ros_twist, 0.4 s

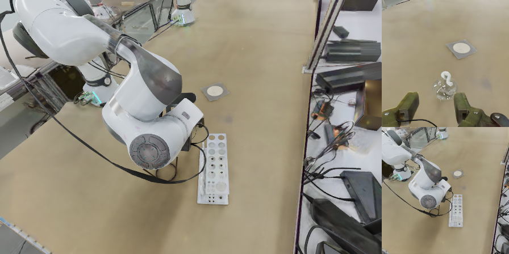R 582 -141 159, -25 75 -61, 94 34 2, 51. Camera 841 -532 641, -35 56 -75, 90 41 -12

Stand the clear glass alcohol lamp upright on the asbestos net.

twist: {linear: {x: 0.012, y: 0.051, z: -0.026}, angular: {x: -0.06, y: 0.01, z: 0.21}}
gripper: {position: 0.051}
